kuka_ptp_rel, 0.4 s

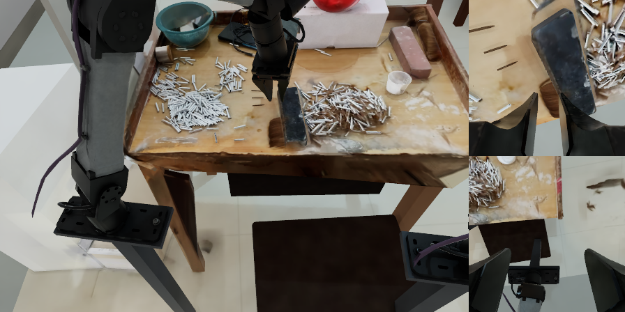R joints -11 85 111 -88 -5 -11, 273 -357 320, 48 -2 -88, 1 -100 2, 87. L joints -39 117 89 -46 0 -28, 318 31 60, 22 -18 -96, -20 -97 13, 24. Camera -241 2 558, 60 15 -79, 15 -99 -7

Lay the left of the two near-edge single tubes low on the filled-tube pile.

L: PTP_REL {A1 2.72, A2 -8.53, A3 -11.33, A4 0.10, A5 0.19, A6 -5.15}
L: GRIP(25.4)
